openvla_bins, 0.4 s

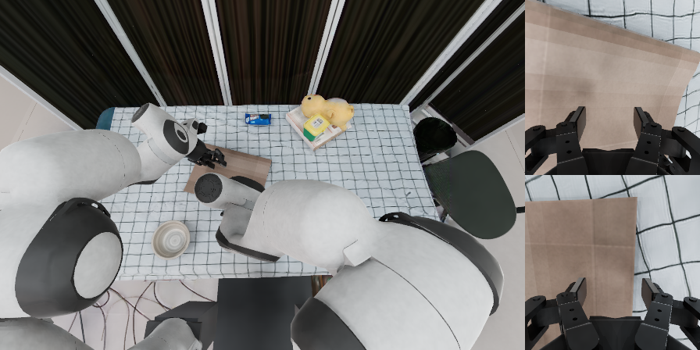R -104 88 832, 6 18 98, -26 95 -16, 58. L -173 -40 857, 47 39 79, 88 -10 -47, 50. Camera 842, 0 -38 -93

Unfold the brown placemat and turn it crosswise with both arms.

129 129 133 128 128 128 174 129 129 133 128 128 128 150
